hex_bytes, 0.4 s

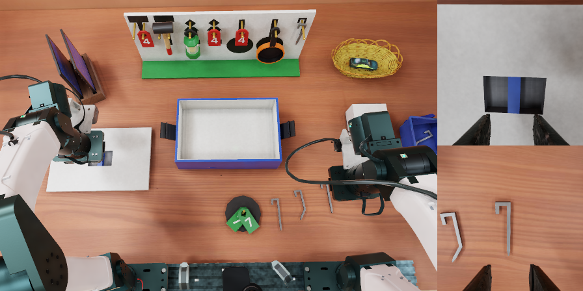R 260 693 137, 2 100 9, 100 -3 8, 30. L -309 726 226, -4 99 14, 100 4 3, 33. Camera 795, -1 95 32, 100 1 0

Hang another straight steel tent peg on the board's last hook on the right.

73F8169968265CD7FAAF2800800800800800800A9B
